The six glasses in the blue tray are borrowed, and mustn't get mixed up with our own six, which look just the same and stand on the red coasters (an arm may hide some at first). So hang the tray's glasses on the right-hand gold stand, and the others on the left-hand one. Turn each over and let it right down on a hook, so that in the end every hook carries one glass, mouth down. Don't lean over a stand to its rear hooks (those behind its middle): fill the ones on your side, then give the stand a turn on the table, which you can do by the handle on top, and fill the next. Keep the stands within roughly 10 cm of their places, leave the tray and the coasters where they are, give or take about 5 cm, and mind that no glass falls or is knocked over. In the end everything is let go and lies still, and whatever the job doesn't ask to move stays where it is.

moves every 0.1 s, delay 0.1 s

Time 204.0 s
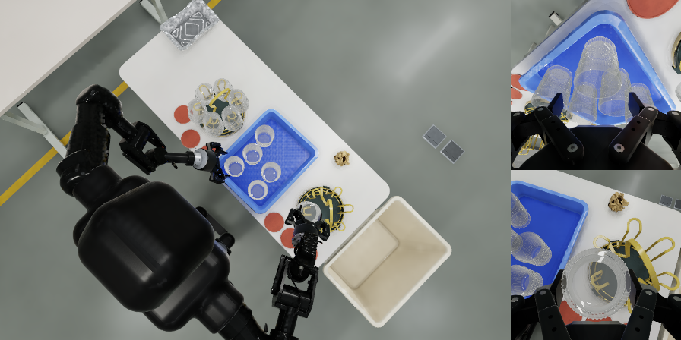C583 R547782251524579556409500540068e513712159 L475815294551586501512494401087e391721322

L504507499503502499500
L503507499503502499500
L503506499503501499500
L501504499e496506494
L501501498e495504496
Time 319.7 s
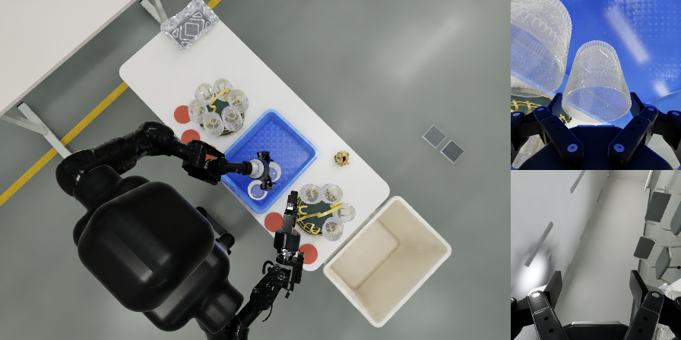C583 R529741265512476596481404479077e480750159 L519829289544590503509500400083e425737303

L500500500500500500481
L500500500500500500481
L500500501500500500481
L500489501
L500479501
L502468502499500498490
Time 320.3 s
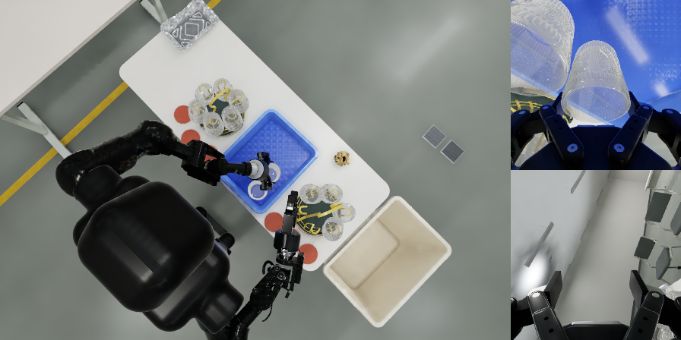C583 R529741265512476596481404479077e479750159 L518827288543590503509500400080e424737304

L502463503498499498490
L503461506492498494490
L504460506487497491490
L502460512486495491490
L502458511485495491490
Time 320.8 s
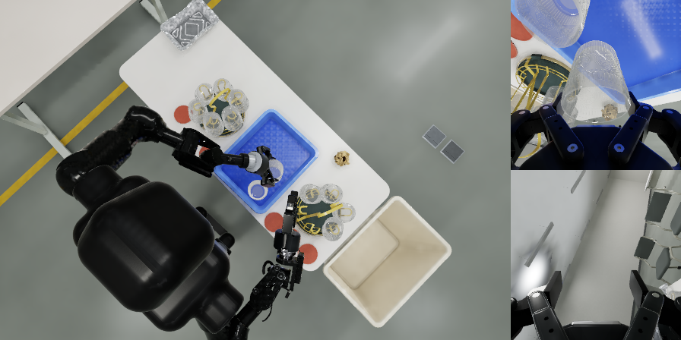C583 R529741265512476596481404479077e479750159 L520808289551585492511484402080e416732313

L503457512485496491490
L503457512485496491490
L504457512485496490490
L503458510485496490490
L502460507485496491490
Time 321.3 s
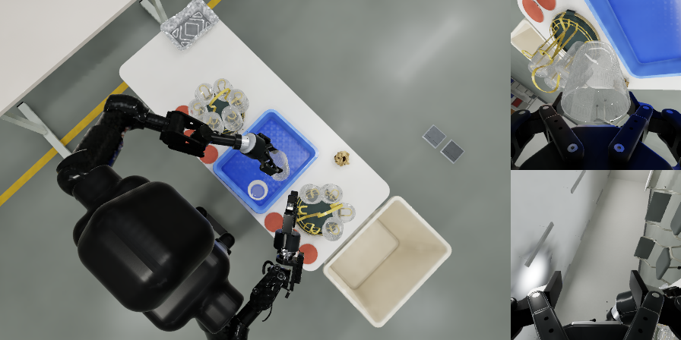C583 R529741265512476596481404479077e479750159 L523786293566570473512454412080e406727319

L503461505485497491490
L502463502485497491490
L502464500485497491490
L501466497484497490490
L501468496484497490490
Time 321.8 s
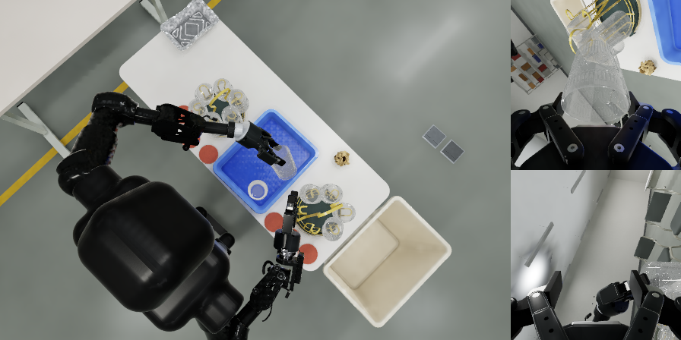C583 R529741265512476596481404479077e479750159 L524766293578548460507430429080e399726320

L499471494484497491490
L499470494484498491490
L500470493484498490490
L501470494484498490490
L501471493484498490490
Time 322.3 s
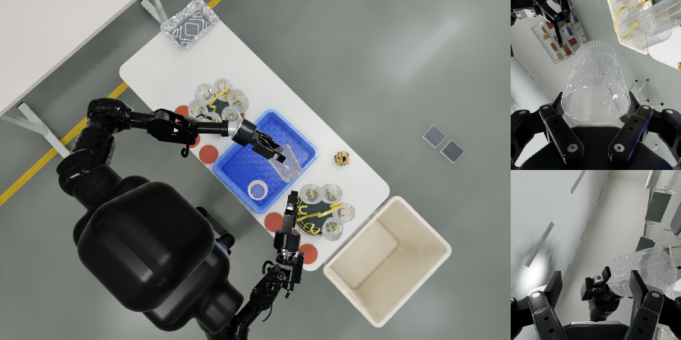C583 R529741265512476596481404479077e479750159 L524751291586522454496412452080e395730316

L501470495484498490490
L501470496483498490490
L502469498484498490490
L501481498491499494490
L500493499497500498490
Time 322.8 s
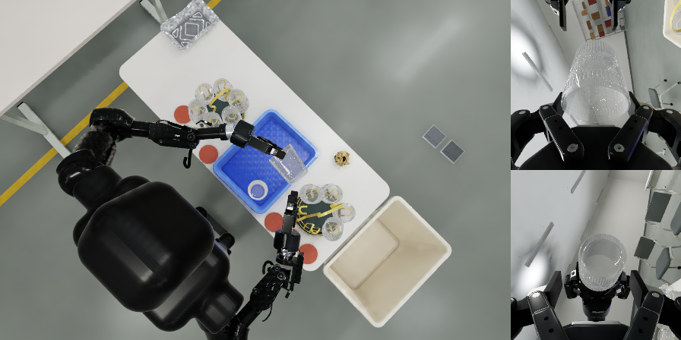C583 R529741265512476596481404479077e479750159 L525737289589495454483404477080e394734311

L500496500
L500496500
L500496500
L501497500
L500497500
L500498500
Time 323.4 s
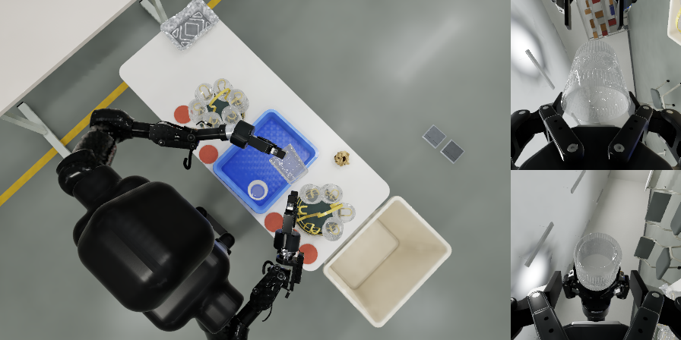C583 R529741265512476596481404479077e479750159 L525736289589493454482404478080e394735311

hold
hold
hold
L499503488
L498506478
L498506479
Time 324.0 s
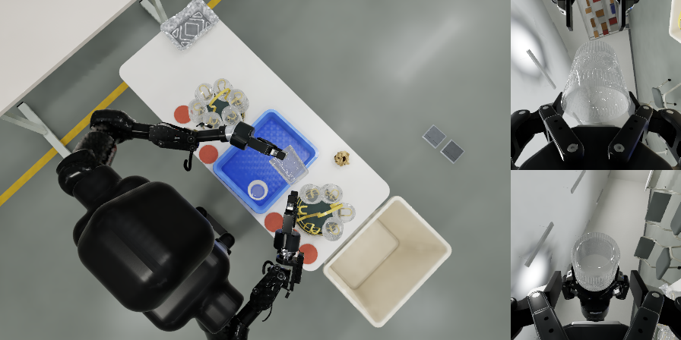C583 R529741265512476596481404479077e479750159 L524736286589493455481404478080e394736310

L499504484
L499504485
L498505484
L499504488
L499503492
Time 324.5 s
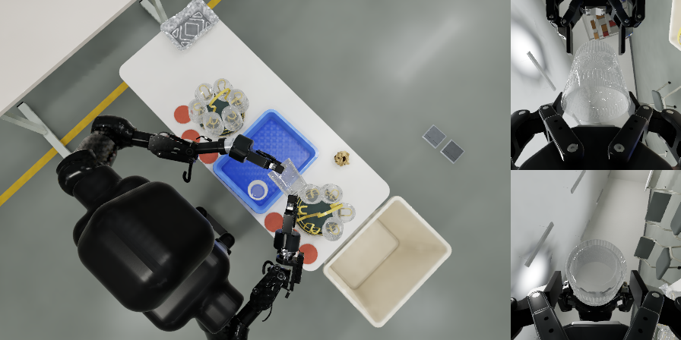C583 R529741265512476596481404479077e479750159 L524738278589493454481404478080e394738306

L499502494
L499502493
L499503491
L499503492
L499503492
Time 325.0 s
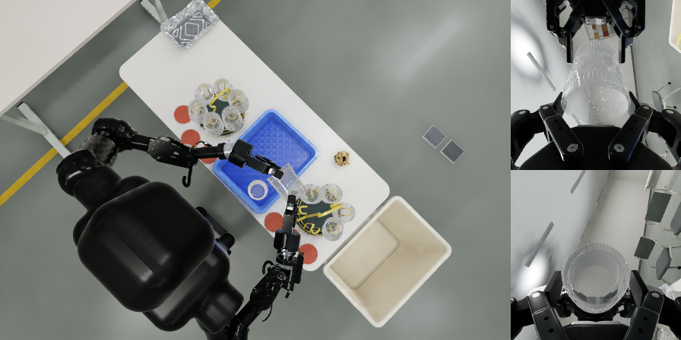C583 R529741265512476596481404479077e479750159 L523739275589493454481404478080e394739305

L500502495
L500501497
hold
hold
hold
R500500500500500500477
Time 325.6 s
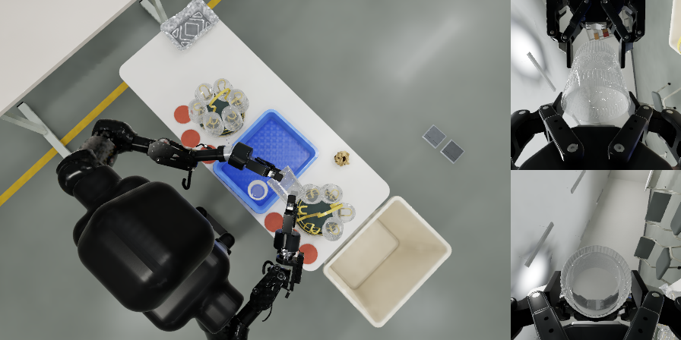C583 R529741265512476596481404479077e479750159 L523740273589493454481404479080e394740304

R500500500500500500477
R500500500500500500486
R500499500500500500486
R500499500500500500486
Re498503503
L500501500500500500514
L500501500500500500509
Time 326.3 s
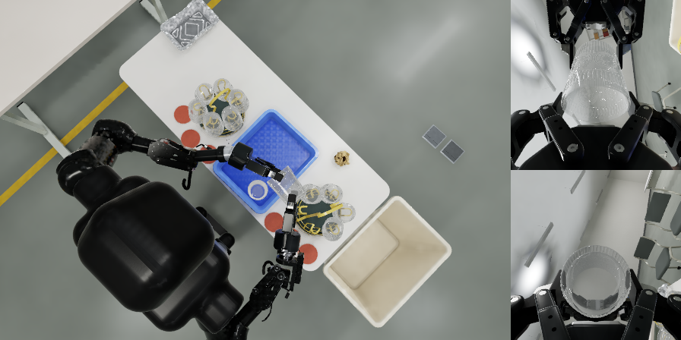C583 R529741265512476596481404479069e479750159 L523739273589493455481404478080e394740304

L500501500500500500507
hold
hold
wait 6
R504501496
R507501491
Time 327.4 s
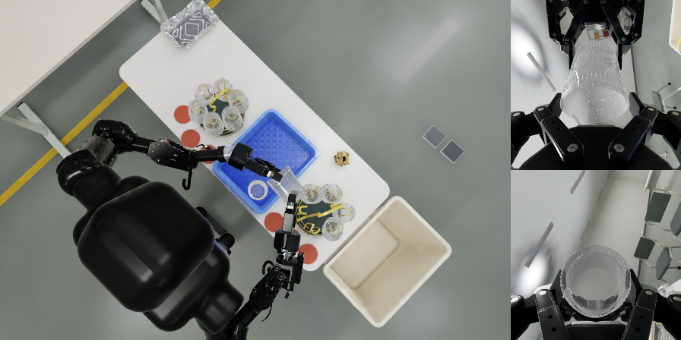C583 R529741264512476596481404479069e479750159 L523740273589493454481404478087e394740304

R510501488
R508501490e496504503
R508502490498500499490e496504503
R510502489498500498490
R510502488497500498490
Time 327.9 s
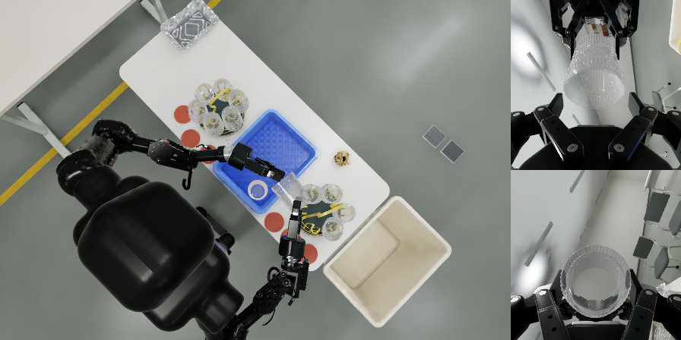C583 R533741259511477597480404479069e478750159 L523740273589493454481404478087e394740304

R509502489497500499490
R507506491492499495490
R506511493486498492490e509488491
R504513495485498491490e508487492
R503514496486499492490
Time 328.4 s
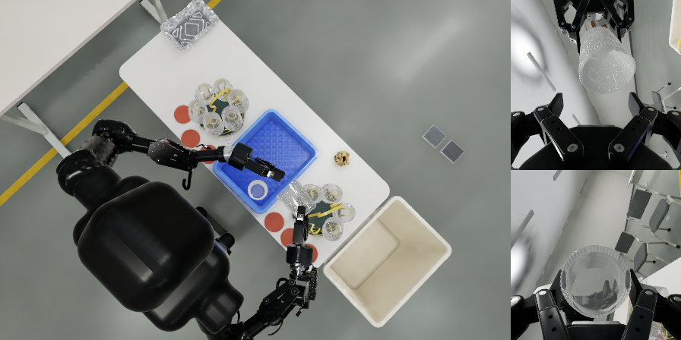C583 R536744255508491599472404493069e482746156 L523740273589493454481404478087e394740304

R501512497489499494490
R501512497491499494490
R501515498490499494490
R501515498489500494490
R500514498490500493490
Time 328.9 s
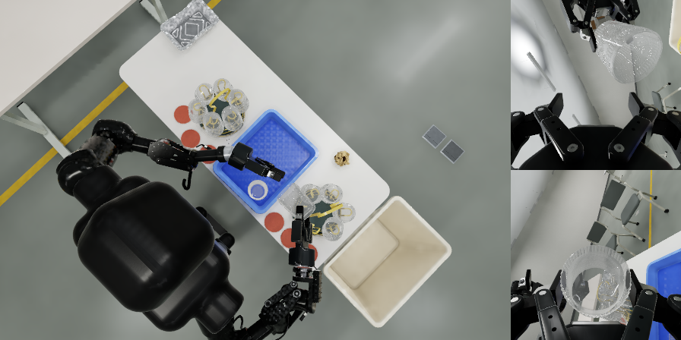C583 R537751254506510599461409511069e485741153 L523740273589493454481404478087e394740304

R500514498490499492490
R500515498489500493490e506487494
R500514499489500493490e505486493
R498516499489499493490
R499515499490500493490
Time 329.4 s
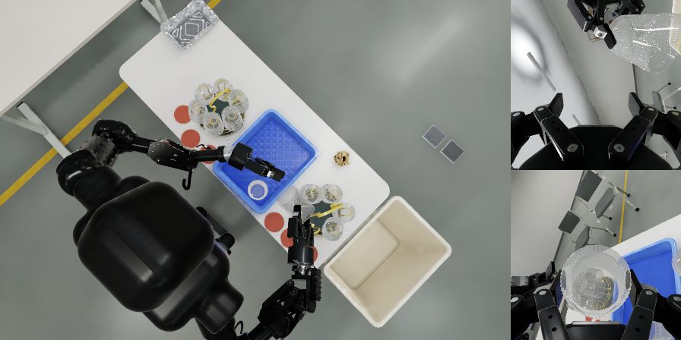C583 R537759253508527596449419528069e486737151 L523740273589493454481404478087e394740304

R498515499490500493490
R498515499489500492490
R498513499490500493490
R498513499490500492490
R498515499488501491490
